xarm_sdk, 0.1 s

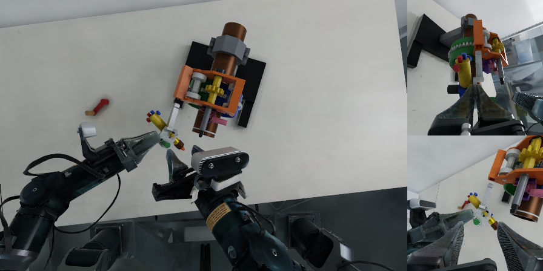R 271 26 298, 61 46 -64, 7 -84 -54, 50. L 308 99 241, 46 -81 -36, -19 -49 85, 5. Camera 296 -17 696, 2 1 -100, -5 -100 -1
right.set_servo_cartesian([270.7, 25.7, 298.4, -139.5, -33.0, -20.4])
right.set_gripper_position(425)
left.set_servo_cartesian([307.8, 99.1, 240.9, 112.9, -21.9, 20.6])
left.set_gripper_position(46)

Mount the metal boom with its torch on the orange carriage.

right.set_servo_cartesian([270.5, 25.7, 298.2, -139.5, -33.0, -20.4])
right.set_gripper_position(427)
left.set_servo_cartesian([311.7, 97.5, 242.8, 112.8, -22.0, 20.5])
left.set_gripper_position(0)
